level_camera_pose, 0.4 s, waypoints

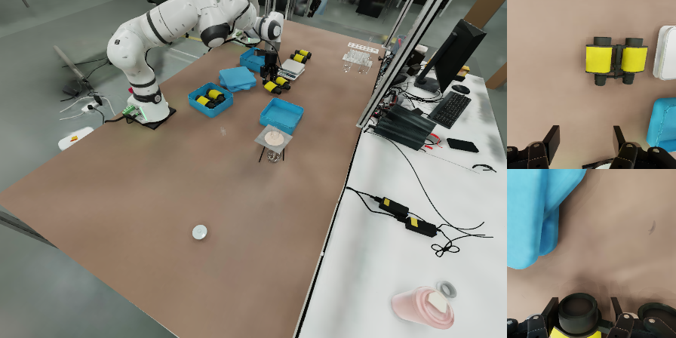R 138 749 1224, -4 95 -32, 73 25 64, 62. L 428 534 1727, -30 95 -11, -46 -24 -85, 62. Camera 776, 5 80 59, 100 -7 0
R535687556496595468573525564062 L607633682470595489454476415062

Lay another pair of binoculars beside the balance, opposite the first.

R534677560496595468573524564062 L589636664472595489453476415062
